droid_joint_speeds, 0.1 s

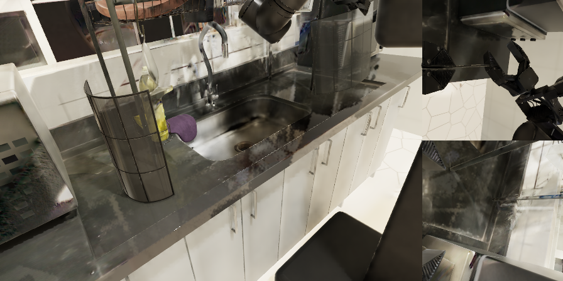R joints 34 -9 -60 -137 -4 39 75, 264 -452 278, 75 30 -60, 38 -93 1, 103. L joints -47 11 -61 -126 70 67 11, 202 -259 339, -8 -85 -53, -99 1 14, 4. Camera -272 788 462, 71 -47 -53, -60 -80 -10

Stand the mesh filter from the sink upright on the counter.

[0.00, 0.00, 0.00, 0.00, 0.00, 0.00, 0.00, 0.00, -0.31, -0.10, -0.41, 0.16, -0.31, -0.03, -0.30, 1.00]
